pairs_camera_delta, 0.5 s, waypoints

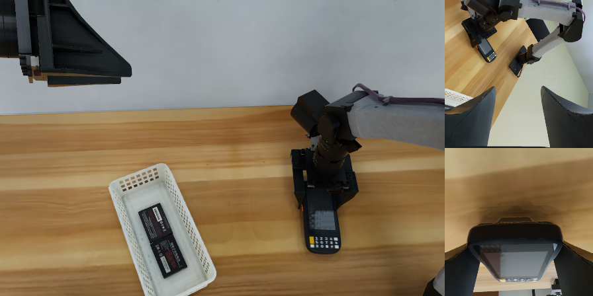R 204 117 777, -2 60 80, 100 5 -1, 75. L -119 -89 398, 89 -7 45, 45 3 -89, 51. Camera 723, 3 -54 -84

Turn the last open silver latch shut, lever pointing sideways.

R: position x=+0 y=+0 z=-1 rotation rx=+0.2 ry=-0.3 rz=+0.2 grip=+12 | L: position x=+0 y=+0 z=+0 rotation rx=+0.1 ry=+0.0 rz=+0.0 grip=+1
